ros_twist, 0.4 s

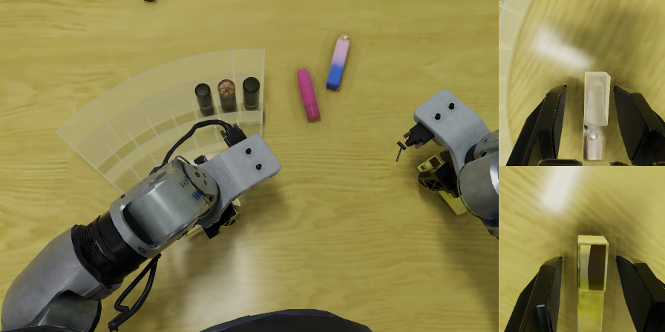R 247 -254 27, 21 11 -97, 41 -91 -2, 39. L 262 18 25, 11 -26 -96, -93 -36 -1, 37. Camera 119 14 708, 25 -5 -97, -19 -98 0

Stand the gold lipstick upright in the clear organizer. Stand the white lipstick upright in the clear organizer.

right_twist: {linear: {x: 0.009, y: 0.006, z: -0.001}, angular: {x: -0.14, y: 0.30, z: 0.00}}
right_gripper: {position: 0.039}
left_twist: {linear: {x: 0.001, y: -0.009, z: -0.003}, angular: {x: 0.45, y: 0.18, z: 0.00}}
left_gripper: {position: 0.038}
